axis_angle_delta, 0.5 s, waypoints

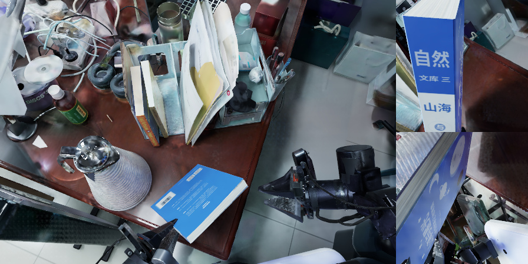R 220 -157 183, 27 85 -46, -51 -28 -82, 46. L 203 48 169, 58 -78 -22, -73 -38 -57, 15. Camera 151 8 779, 38 -8 -92, -22 -97 0

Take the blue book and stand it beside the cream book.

right position: 11.2 -3.2 -9.4; rotation: -0.71 -0.70 -0.02 45.0; gripper: 4.6
left position: 6.7 -0.6 1.6; rotation: -0.43 0.29 0.85 48.2; gripper: 0.0
